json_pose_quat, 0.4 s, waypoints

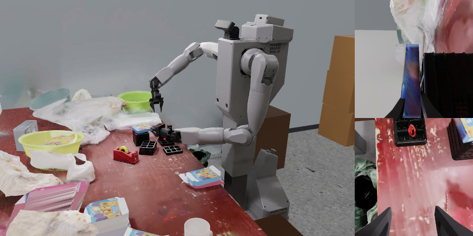R 422 -456 159, 5 57 -82, 100 -10 0, 49. L 523 -262 101, 58 -81 0, 0 0 -100, 16. Camera 1049 1700 920, -32 -88 -34, -94 34 0
{"right": {"position": [0.422, -0.456, 0.159], "rotation": [0.203, -0.707, -0.640, -0.222], "gripper": 0.049}, "left": {"position": [0.523, -0.262, 0.101], "rotation": [0.214, -0.218, 0.673, -0.674], "gripper": 0.016}}

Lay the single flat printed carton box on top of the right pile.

{"right": {"gripper": 0.050}, "left": {"position": [0.526, -0.261, 0.096], "rotation": [0.217, -0.216, 0.673, -0.673], "gripper": 0.011}}
